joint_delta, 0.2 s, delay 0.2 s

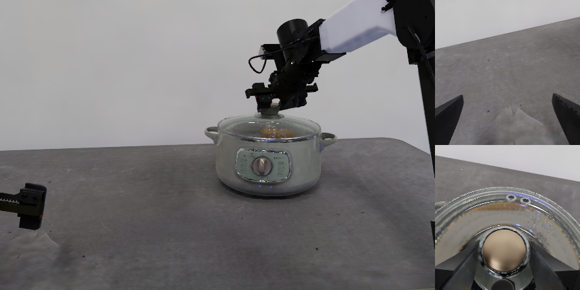R joints 14 110 91 -17 0 0, 544 -178 180, 76 18 -63, 23 -97 0, 45. L joints 0 5 0 -7 4 11, 238 290 127, 97 -6 -24, -10 -98 -17, 88. Camera -335 34 365, 95 -10 -29, -10 -99 0

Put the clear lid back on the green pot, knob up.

R497504504499496501455
